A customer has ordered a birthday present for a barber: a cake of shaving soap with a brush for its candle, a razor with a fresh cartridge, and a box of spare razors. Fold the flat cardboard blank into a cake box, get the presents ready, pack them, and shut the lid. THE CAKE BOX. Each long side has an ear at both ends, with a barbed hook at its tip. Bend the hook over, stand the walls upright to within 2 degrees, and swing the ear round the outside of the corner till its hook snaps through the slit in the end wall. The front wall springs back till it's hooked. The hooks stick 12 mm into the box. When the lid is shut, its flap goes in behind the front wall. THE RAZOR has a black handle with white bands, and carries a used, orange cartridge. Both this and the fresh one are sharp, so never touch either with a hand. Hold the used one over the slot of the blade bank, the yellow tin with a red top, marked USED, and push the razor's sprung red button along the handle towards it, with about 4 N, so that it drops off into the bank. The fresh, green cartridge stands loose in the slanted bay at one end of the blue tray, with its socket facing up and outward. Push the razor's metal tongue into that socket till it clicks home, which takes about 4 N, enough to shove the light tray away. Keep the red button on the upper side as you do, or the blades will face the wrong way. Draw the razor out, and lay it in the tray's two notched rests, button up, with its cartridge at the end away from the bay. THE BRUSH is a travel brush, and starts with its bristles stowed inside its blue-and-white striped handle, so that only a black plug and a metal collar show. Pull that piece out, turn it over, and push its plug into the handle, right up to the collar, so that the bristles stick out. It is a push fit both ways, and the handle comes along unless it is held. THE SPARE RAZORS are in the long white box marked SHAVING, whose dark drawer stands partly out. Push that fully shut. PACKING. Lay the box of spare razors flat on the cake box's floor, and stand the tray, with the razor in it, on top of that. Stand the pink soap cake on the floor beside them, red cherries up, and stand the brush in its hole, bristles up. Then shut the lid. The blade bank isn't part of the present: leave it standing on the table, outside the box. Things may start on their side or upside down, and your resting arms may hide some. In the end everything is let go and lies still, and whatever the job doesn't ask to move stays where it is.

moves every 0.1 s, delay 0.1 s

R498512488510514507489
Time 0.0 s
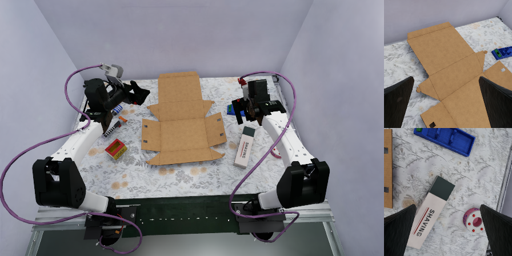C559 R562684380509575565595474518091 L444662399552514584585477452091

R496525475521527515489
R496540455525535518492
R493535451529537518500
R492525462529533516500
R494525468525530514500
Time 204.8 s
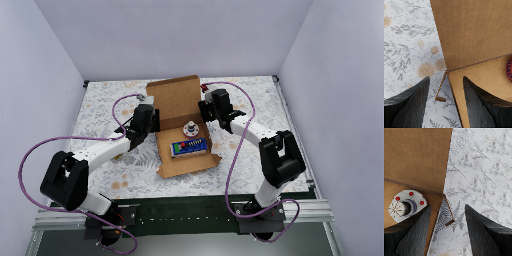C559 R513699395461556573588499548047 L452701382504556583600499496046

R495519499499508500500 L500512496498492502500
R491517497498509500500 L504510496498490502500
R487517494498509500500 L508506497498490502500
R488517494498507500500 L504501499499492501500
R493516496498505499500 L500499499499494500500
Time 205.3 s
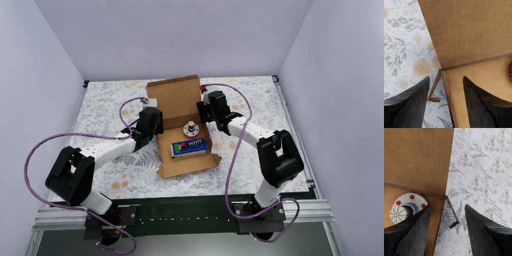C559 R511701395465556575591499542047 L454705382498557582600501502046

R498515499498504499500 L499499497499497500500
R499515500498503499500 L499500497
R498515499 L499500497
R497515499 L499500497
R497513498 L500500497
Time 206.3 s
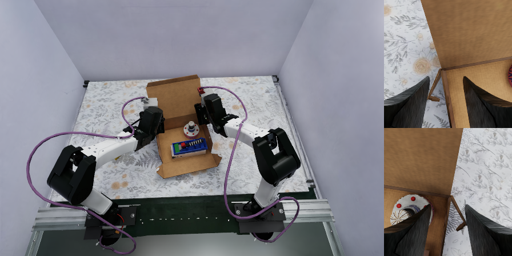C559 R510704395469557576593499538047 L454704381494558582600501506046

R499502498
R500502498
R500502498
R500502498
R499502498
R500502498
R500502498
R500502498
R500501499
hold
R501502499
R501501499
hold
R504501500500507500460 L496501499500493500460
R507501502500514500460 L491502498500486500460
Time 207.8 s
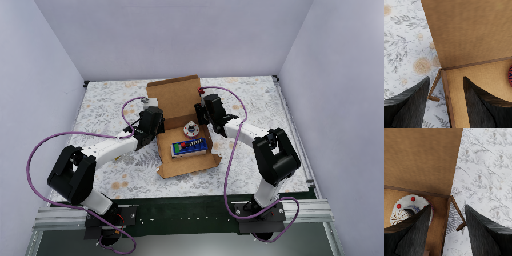C559 R511704395470557577593499537042 L453705381493558581600502507041

R504501501500516500464 L494501500500484499465
R501500501500515500491 L496501501500484500491
R503500503499511500493 L497500503500489500494
R503500503499507499495 L498500503501493501495
R502500503499504499495 L498500503501497501495
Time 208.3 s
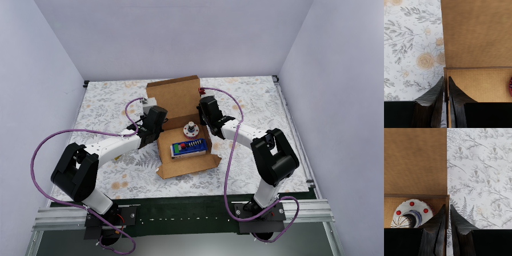C559 R511705394480556580597500524005 L452705381483559579598500521005

R501500503 L498500503501498501496
R501500503 L499500503
R501500503 L499500503
R501500503 L498500503
R501500502 L499500502
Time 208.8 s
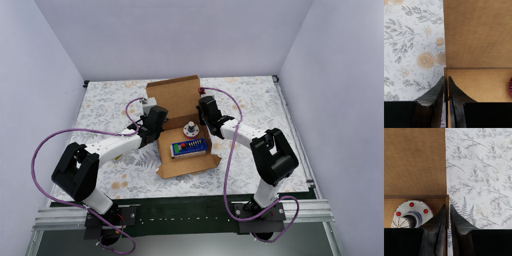C559 R511705394482556581597500522005 L452705381482559579597500523005

R501500502 L499500502
R501500502 L499500502
hold
hold
hold
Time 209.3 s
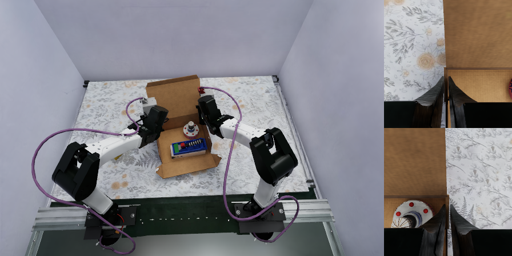C559 R511705395482557580598499522005 L452705381481559579597501523005

hold
R501500501500500500540 L499500501501500500532
R501500501500500500540 L499500501501500500532
R501499501501500500538 L500500501501500500527
R500490503503500502507
R499485505505500503500
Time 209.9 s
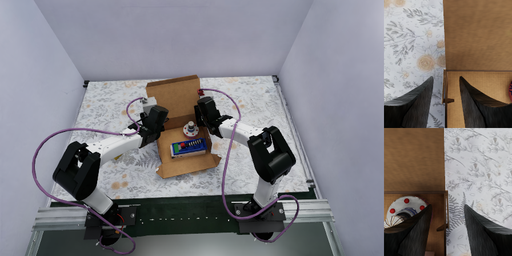C559 R512709393484561578598498522045 L452705382480558579597501524036

R499485505505500503500 L499501498
R498485504505500503500 L499501498
R497486503504500503500 L499501498
R501479496503500502500 L498489493501500499500
R505473490 L496476489502500498500
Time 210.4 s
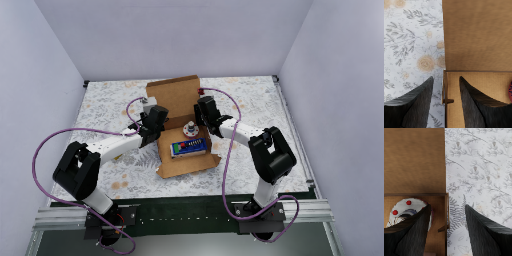C559 R511706394483559579598499522048 L452704382480557580597501524036

R513472467493500498500 L495454487
R521477445483501495500 L493437485501501499500
R526490426474501492500 L501423483503507505500
R526501415468500491500 L508416479505512511500
R520515420469499492500 L518439460507522521500
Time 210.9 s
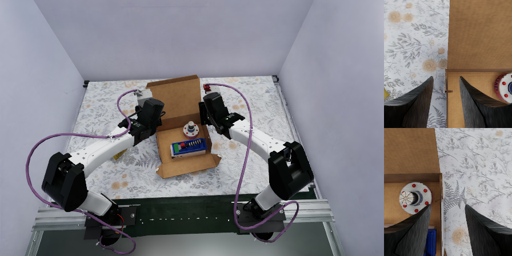C559 R516693385483560578598500521048 L452689380483554582597497523036

R517524427471499492500 L523462445508529530500
R512525445476499494500 L525490434507533535500
R508524458481499495500 L524507432507534537500
R505520470486499496500 L526518436509534536500
R503517478489499497500 L527522438510534534500
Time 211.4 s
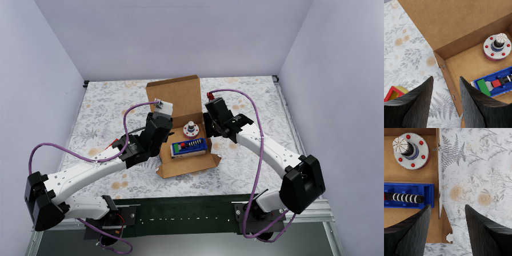C559 R522693365487577562598500522048 L467674357505542590594528481036

R502515482491499497500 L529526439511534532500
R502515485492499497500 L531528439511533530500
R502514486493500497500 L532533441511532527500
R502514487493499497500 L532538442511532526500
R502513488494499498500 L531547448510528522500
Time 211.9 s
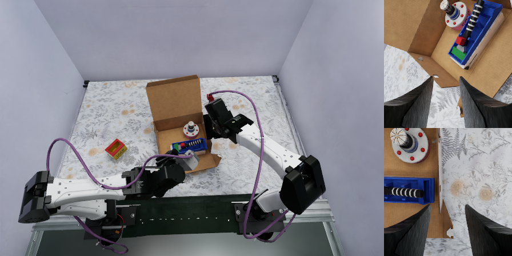C559 R522694363487579559598500522048 L481687331533541585557563447036

R503512491495500498500 L530555452509525519500
R503509494496500498500 L520558469506516511500
R501505498 L511557484504508505500
R500502500 L501546497502502502500
R499501501 L498535500501500502500
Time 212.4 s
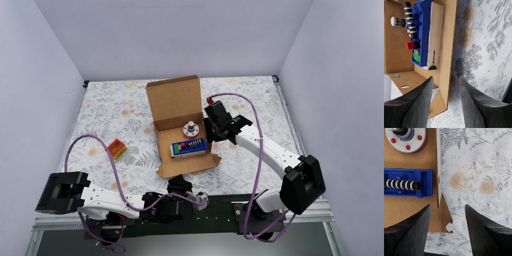C559 R523696360488583555598499522048 L489710316546546576523577441036

R499501502 L499517501
R499501502 L500506501
R499501502 L500502501
L498502501
R499498502 L497503501
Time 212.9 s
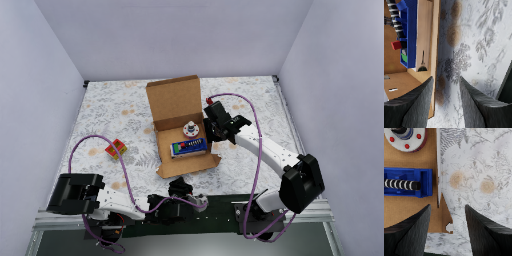C559 R523697360489583554597499522048 L489716316546546576522577441036

R499498502 L496503501
R499498502 L496503501
R499498502 L497503501
R499498502 L498502501
R499498502 L498501501
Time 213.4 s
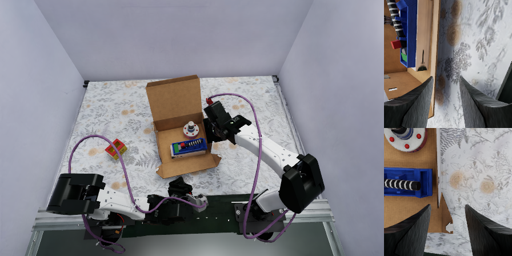C559 R523697360489583554597499522048 L489716316545545577522578441036

R499498502
R499498502
R499498501
R499498501
R499498501
R499498501
R500498502
R500498501
R500498501
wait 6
L499499505501501502500
L497498509502501505500
L496499513502502507500
L496499516502502508500
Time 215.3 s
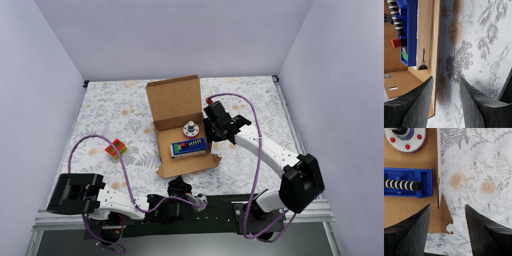C559 R522697360489583555597499522048 L488716317544545578522578442036

L498503517501503509500
L499507516500504510500
L500510516499504509500
L501512516498504508500
L503512510498504506500
